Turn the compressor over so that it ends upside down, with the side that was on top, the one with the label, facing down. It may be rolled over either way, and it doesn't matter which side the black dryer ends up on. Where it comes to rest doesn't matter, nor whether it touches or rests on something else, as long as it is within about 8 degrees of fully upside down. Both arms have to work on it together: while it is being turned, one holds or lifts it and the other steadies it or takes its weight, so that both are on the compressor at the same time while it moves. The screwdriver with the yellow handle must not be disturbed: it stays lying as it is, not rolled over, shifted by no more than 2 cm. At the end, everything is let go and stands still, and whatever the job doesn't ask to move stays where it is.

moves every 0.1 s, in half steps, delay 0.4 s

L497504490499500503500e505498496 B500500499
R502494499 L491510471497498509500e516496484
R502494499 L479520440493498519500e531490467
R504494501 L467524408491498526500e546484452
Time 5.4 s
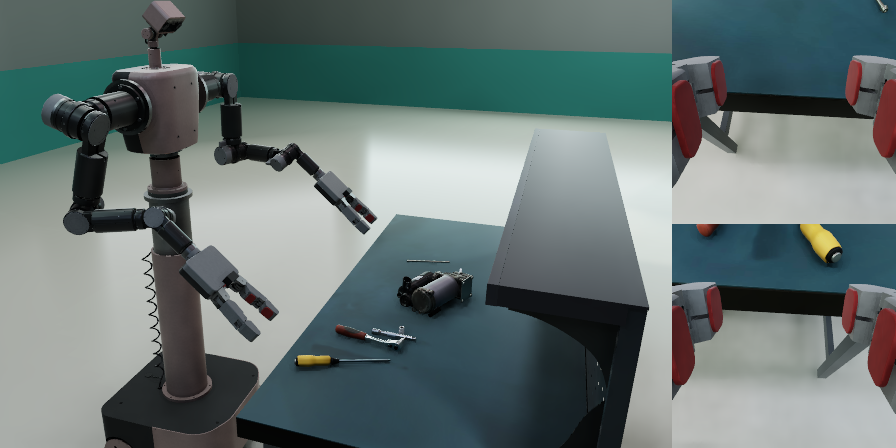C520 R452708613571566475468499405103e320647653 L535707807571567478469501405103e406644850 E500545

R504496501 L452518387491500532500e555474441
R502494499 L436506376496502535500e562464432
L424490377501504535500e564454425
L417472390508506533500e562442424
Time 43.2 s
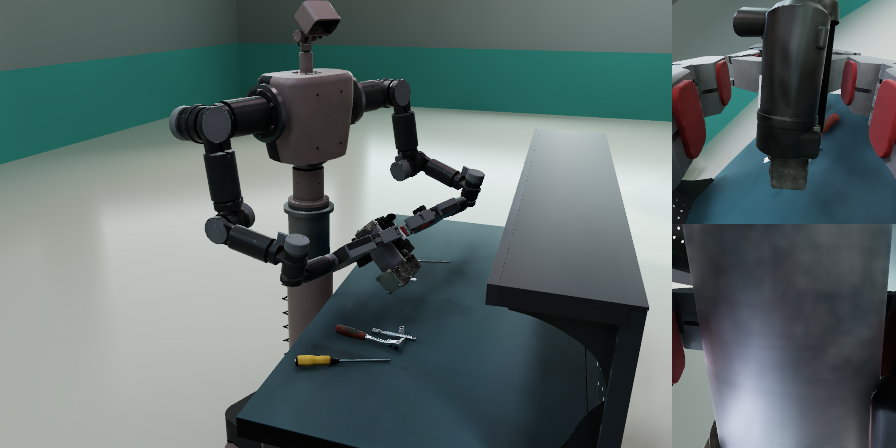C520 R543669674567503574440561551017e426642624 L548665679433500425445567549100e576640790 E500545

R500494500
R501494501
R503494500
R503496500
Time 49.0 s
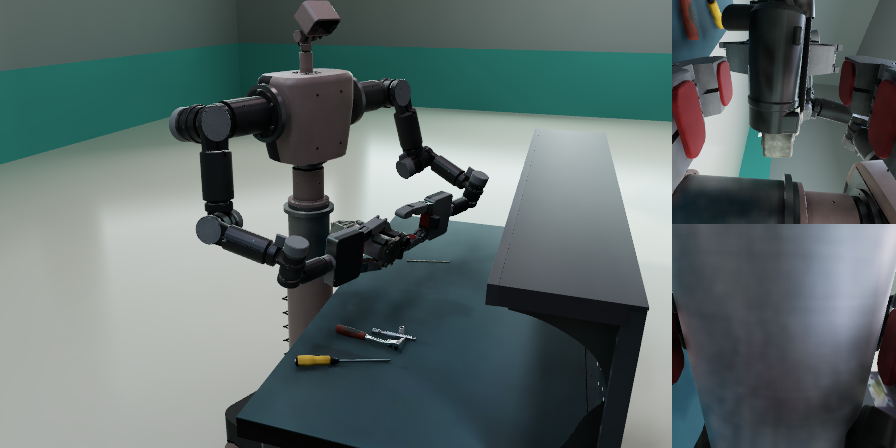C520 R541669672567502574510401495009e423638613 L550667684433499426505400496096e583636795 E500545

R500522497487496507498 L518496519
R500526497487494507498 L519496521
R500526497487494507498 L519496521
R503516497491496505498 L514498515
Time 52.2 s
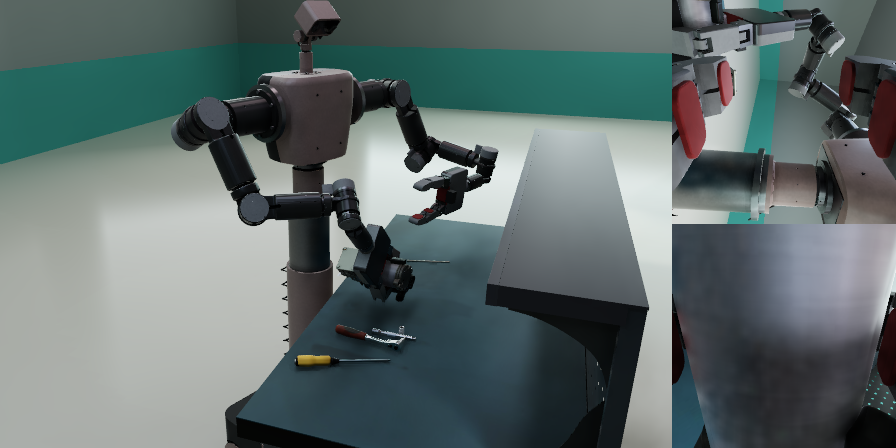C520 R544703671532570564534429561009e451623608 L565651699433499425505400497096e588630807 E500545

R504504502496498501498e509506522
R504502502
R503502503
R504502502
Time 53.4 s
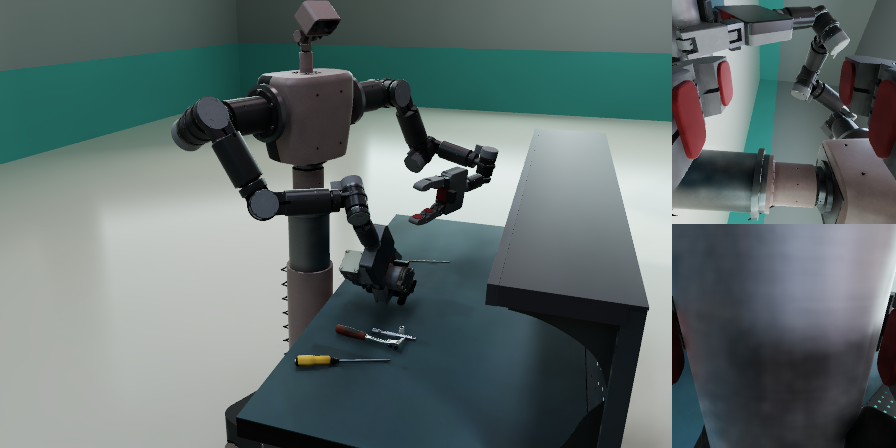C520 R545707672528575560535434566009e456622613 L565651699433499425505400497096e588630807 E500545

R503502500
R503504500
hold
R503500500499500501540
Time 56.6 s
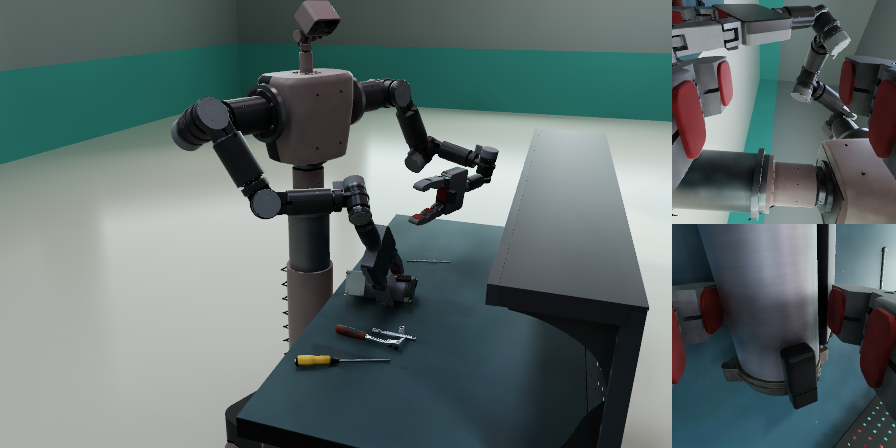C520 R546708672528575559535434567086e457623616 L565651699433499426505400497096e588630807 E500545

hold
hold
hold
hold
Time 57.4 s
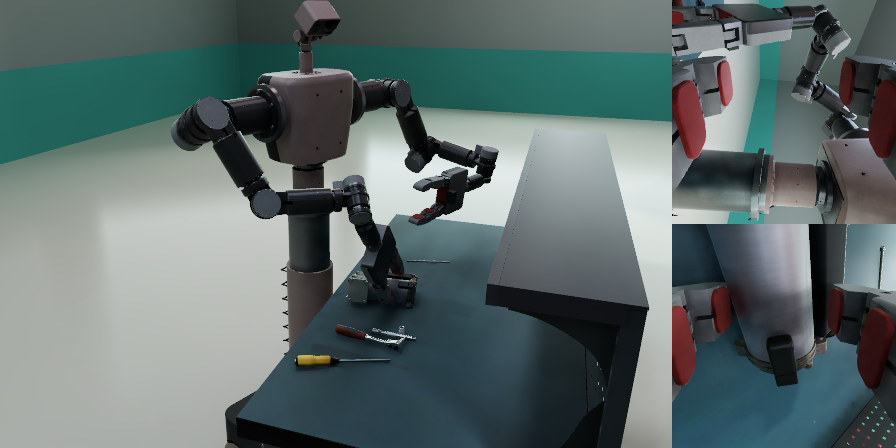C520 R546708673529575560535434567082e457623616 L565651699433499426505400497096e588630807 E500545

hold
hold
hold
hold
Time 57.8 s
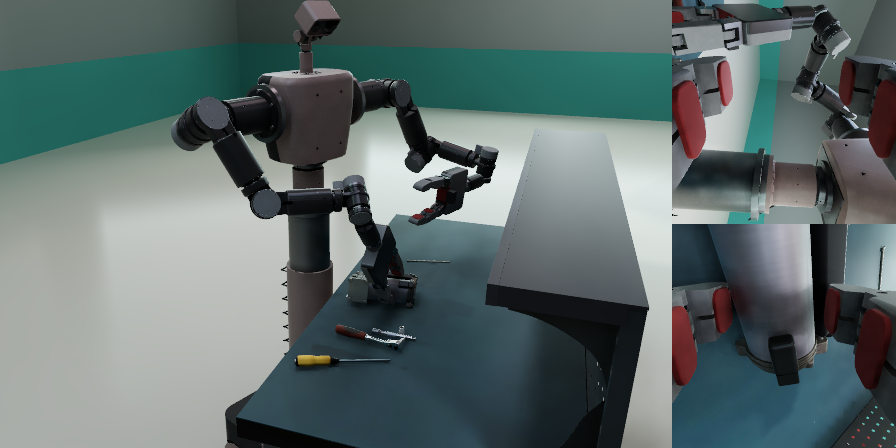C520 R546708673529575560535434567085e457623616 L565651699433499426505400497096e588630807 E500545

hold
hold
hold
hold
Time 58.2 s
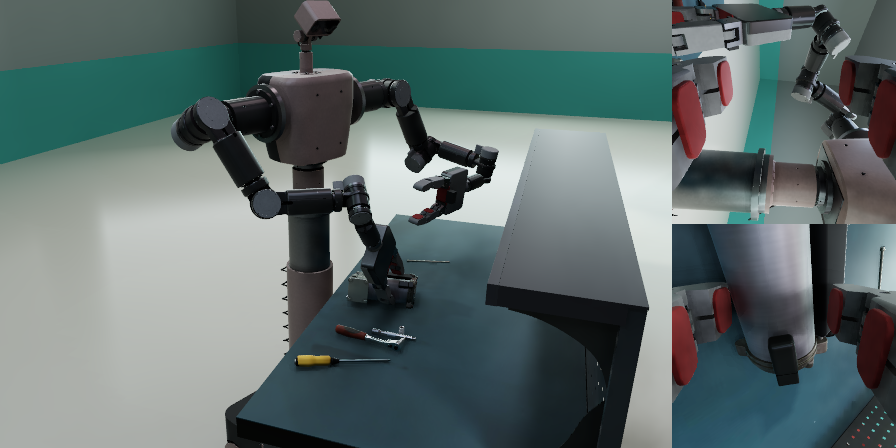C520 R546708673529575559535434567081e457623616 L565651699433499426505400497096e588630807 E500545

hold
hold
hold
hold
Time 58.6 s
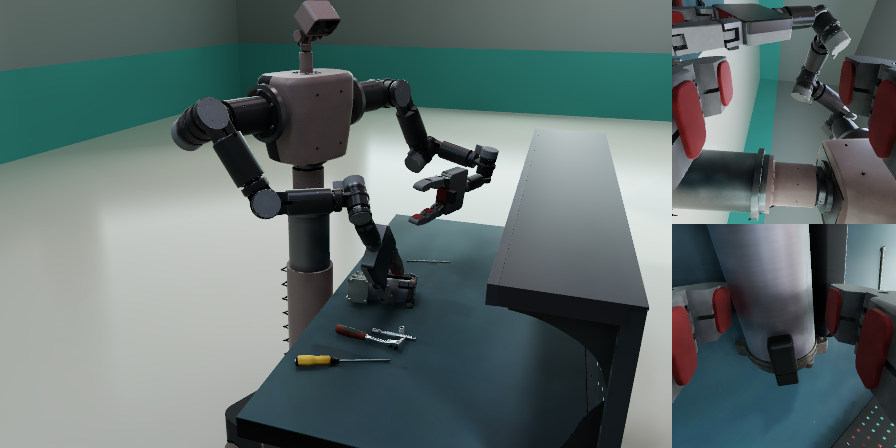C520 R546708673529575560535434567085e457623616 L565651699433499426505400497096e588630807 E500545

hold
hold
R493498490
R489498480
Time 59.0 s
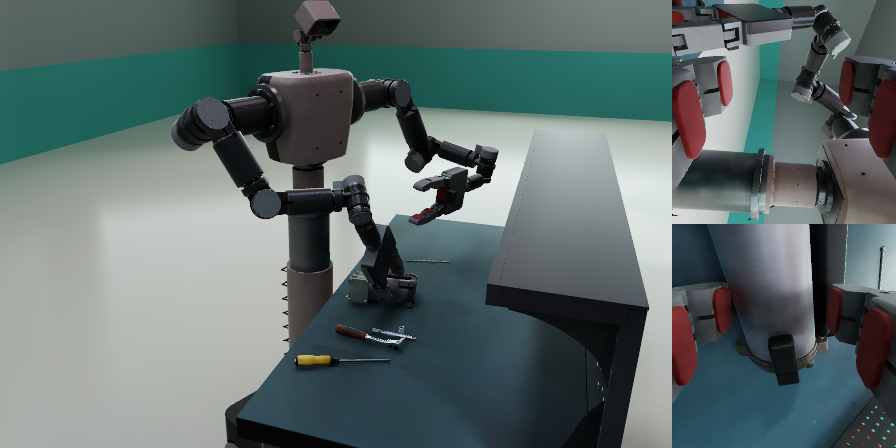C520 R546708673529575559534434567082e457623616 L565651699433499426505400497096e588630807 E500545

R494498484
R494498484
R490496477
R488496473
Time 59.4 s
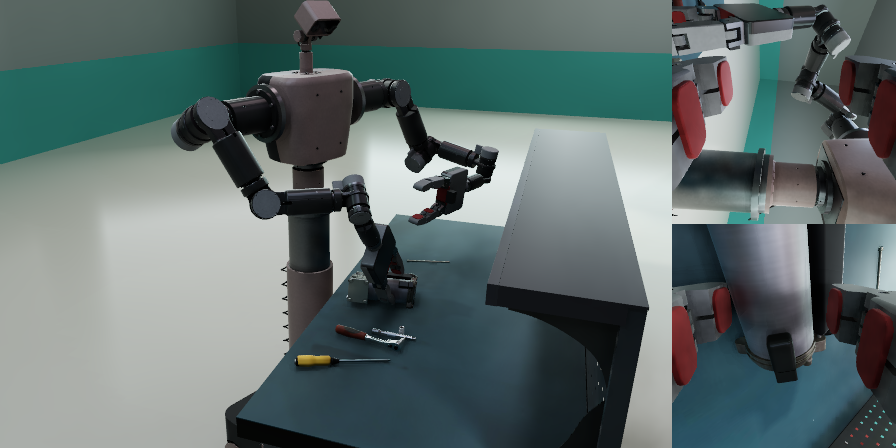C520 R545707671529575560535434566084e457623615 L565651699433499426505400497096e588630807 E500545

R488498473
R488498476
R490496477
R490496474
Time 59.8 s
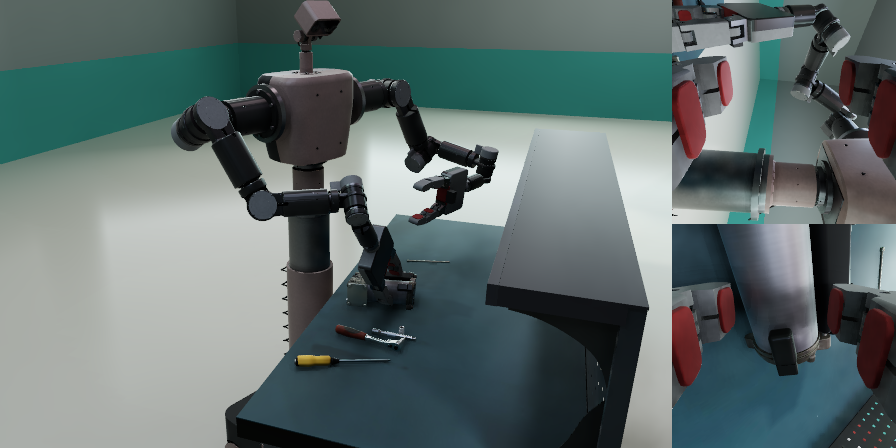C520 R544706667529575560535434566084e455623612 L565651699433499426505400497096e588630807 E500545

R488496473
R487496474
R487496474
R488496473
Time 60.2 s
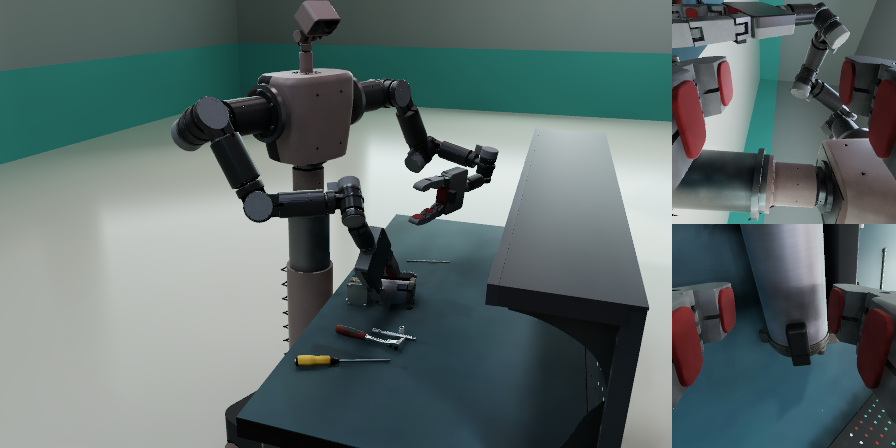C520 R541705662529575560535434566084e453622609 L565651699433499426505400497096e588630807 E500545

R490498474
R490494477
R488490475
R490490474
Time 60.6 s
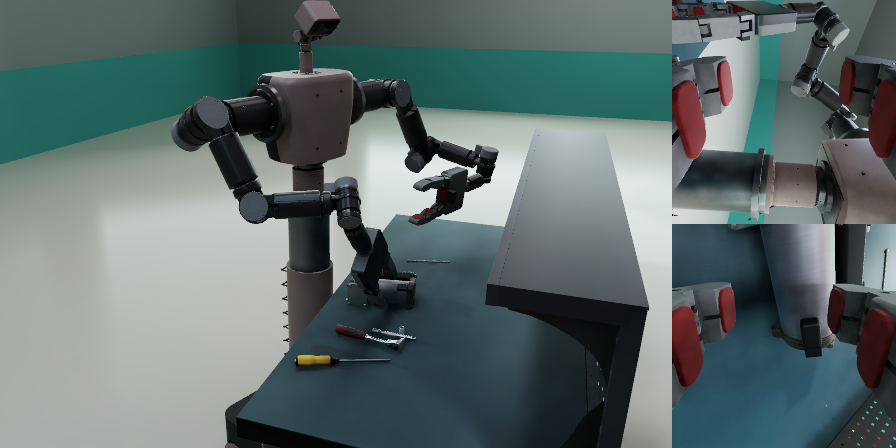C520 R539704657529575560535434566084e450622607 L565651699433499426505400497096e588630807 E500545

R490490474
R490490477
R491490478
R495494486
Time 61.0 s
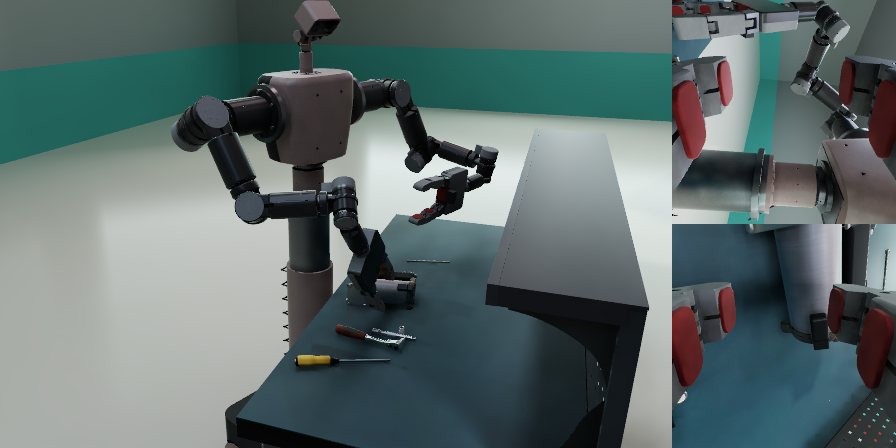C520 R536703652529575560535434566084e449621604 L565651699433499426505400497096e588630807 E500545

R496488490
R495480488
R495476486
R494476484
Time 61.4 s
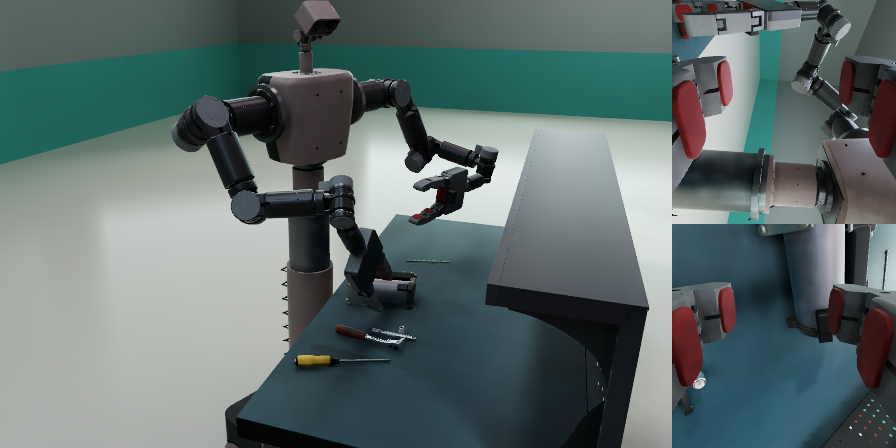C520 R535701648529575560535434566084e447620602 L565651699433499426505400497096e588630807 E500545

R495476486
R493476487e497498497
R493474487e497498497
R496482490
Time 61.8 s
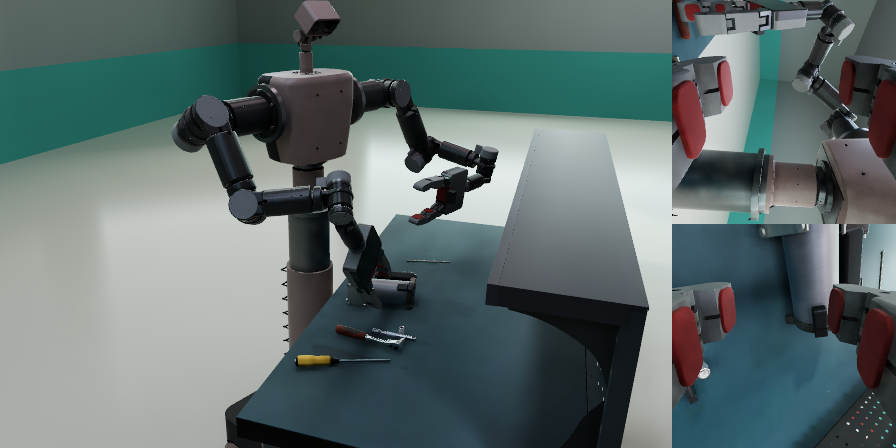C520 R533696646529575560534434566084e446619600 L565651699433499426505400497096e588630807 E500545

R500492494
hold
hold
hold
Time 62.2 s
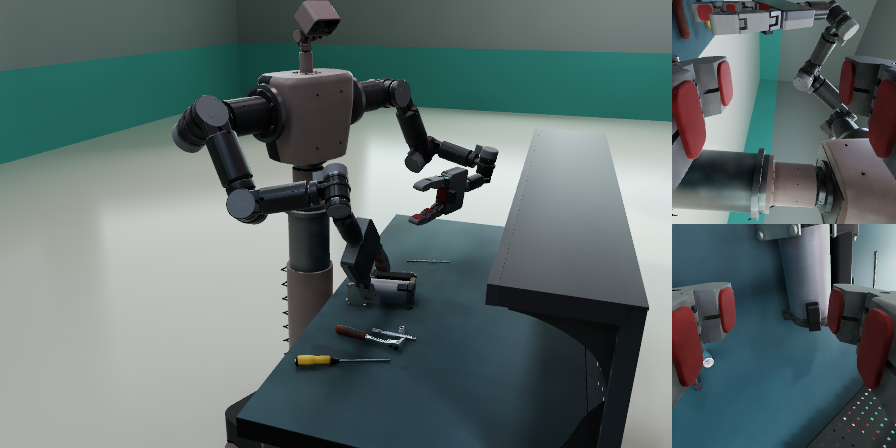C520 R532692643529575560534434566084e445618599 L565651699433499426505400497096e588630807 E500545

hold
hold
hold
hold
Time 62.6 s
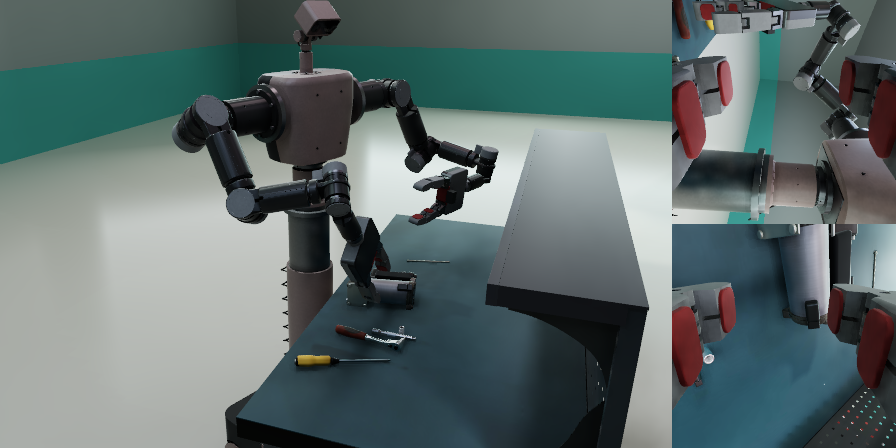C520 R532691643529575560534434566084e445618599 L565651699433499426505400497096e588630807 E500545

hold
hold
hold
hold
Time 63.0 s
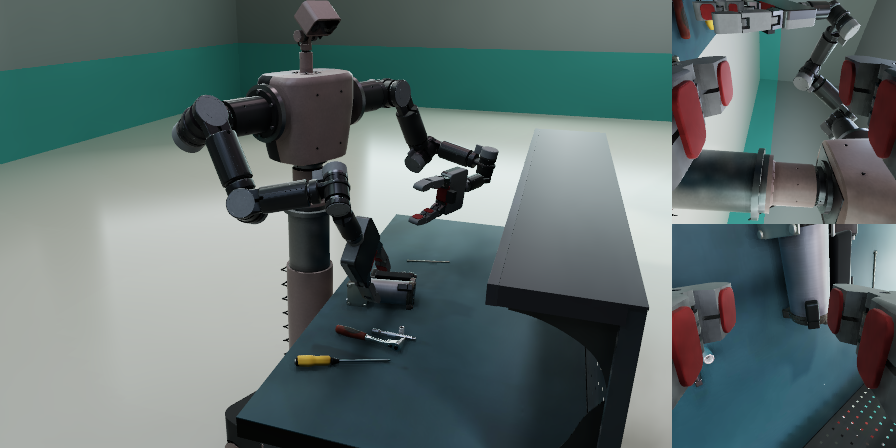C520 R532691643529575560534434566084e445618599 L565651699433499426505400497096e588630807 E500545

hold
hold
hold
hold
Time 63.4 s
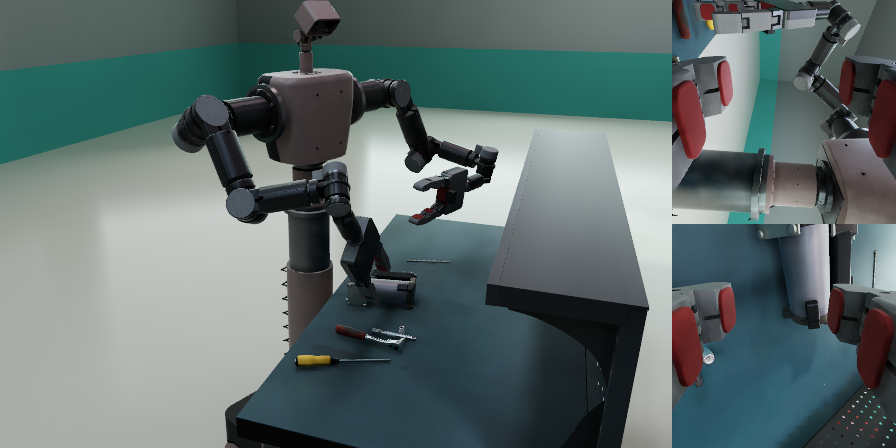C520 R532691643529575560534434566084e445618599 L565651699433499426505400497096e588630807 E500545

done
